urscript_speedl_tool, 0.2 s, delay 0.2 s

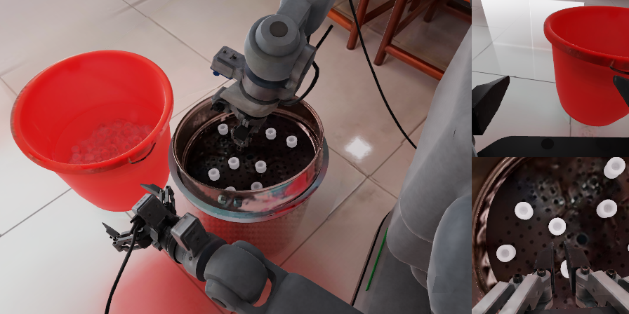R 8 712 515, -16 98 6, 48 3 88, 12. L -224 715 390, -76 29 58, 60 -4 80, 101. Camera 1078, 0 82 57, 100 0 0

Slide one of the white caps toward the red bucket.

speedl(in_tool([-0.001, -0.001, 0.085, 0.00, 0.00, 0.00]), a=5) # right
rq_move(224) # right
speedl(in_tool([0.000, 0.000, 0.000, 0.00, 0.00, 0.00]), a=5) # left
rq_move(0) # left
